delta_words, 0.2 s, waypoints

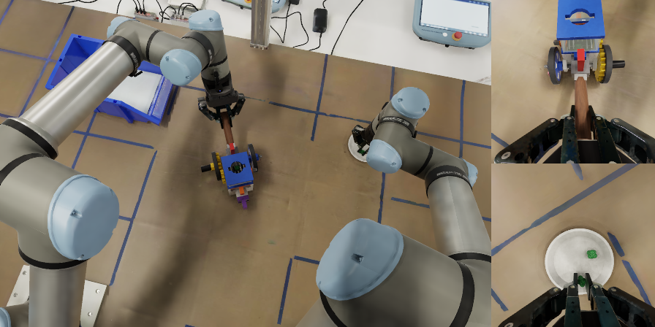R 372 947 349, 0 100 -1, 73 0 -68, 15. L -57 873 408, 12 90 -41, -98 3 -22, 23. Camera 972, 0 95 31, 100 0 0

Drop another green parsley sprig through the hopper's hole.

R left 1 up 26 away 1 tipaway 0 close 15 L right 0 close 23
